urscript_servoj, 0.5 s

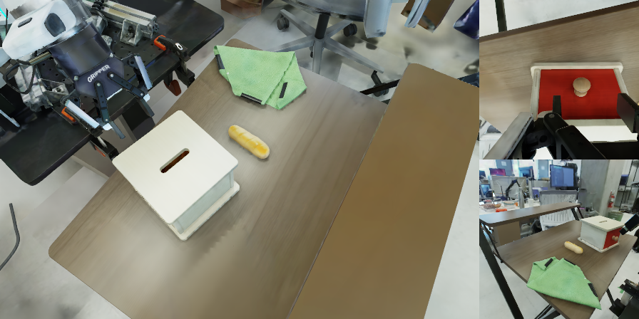R joints 42 20 -42 -144 140 167 -132, 464 -65 106, 52 -2 -85, 3 100 -1, 60. Camera 803 -166 558, -30 34 -89, 75 67 0
servoj([0.7380, 0.3421, -0.7307, -2.5102, 2.4518, 2.9084, -2.2999])
rq_move(82)

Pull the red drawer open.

servoj([0.6752, 0.5543, -0.6486, -2.3980, 2.4706, 2.8301, -2.1987])
rq_move(87)
